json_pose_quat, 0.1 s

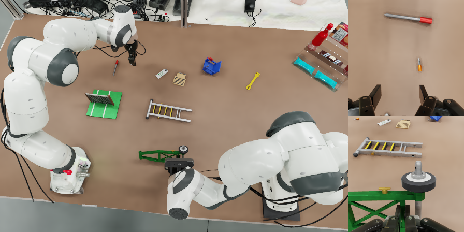R 52 -14 71, 71 3 -70, 4 -100 0, 9. L 599 280 98, -3 0 -100, 100 9 -3, 65. Camera -186 -4 1162, 39 2 -92, 8 -100 1
{"right": {"position": [0.052, -0.014, 0.071], "rotation": [0.007, -0.923, -0.019, -0.384], "gripper": 0.009}, "left": {"position": [0.599, 0.280, 0.098], "rotation": [0.009, -0.675, -0.737, 0.010], "gripper": 0.065}}

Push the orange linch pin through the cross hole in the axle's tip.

{"right": {"position": [0.051, -0.016, 0.068], "rotation": [0.006, -0.925, -0.020, -0.380], "gripper": 0.000}, "left": {"position": [0.641, 0.295, 0.062], "rotation": [0.000, -0.614, -0.790, 0.000], "gripper": 0.064}}
